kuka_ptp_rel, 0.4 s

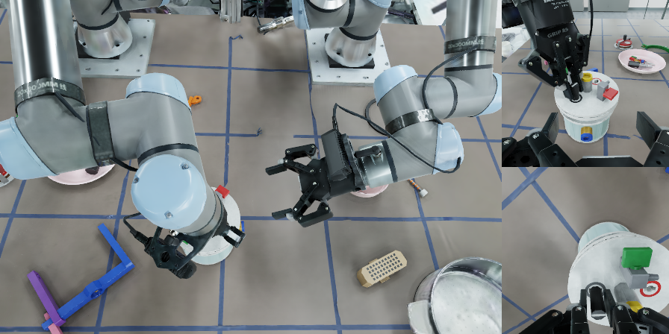R joints 105 -51 64 -93 -79 48, 627 -11 147, -24 15 -96, -57 -82 1, 23. L joints -81 -111 -111 -55 26 98, 580 85 192, 9 -89 -44, -99 -10 1, 88. Camera 876 14 801, -50 5 -86, 1 100 5

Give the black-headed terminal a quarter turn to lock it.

R: PTP_REL {A1 2.82, A2 -2.46, A3 4.78, A4 -7.65, A5 -6.94, A6 2.42}
R: GRIP(22.7)
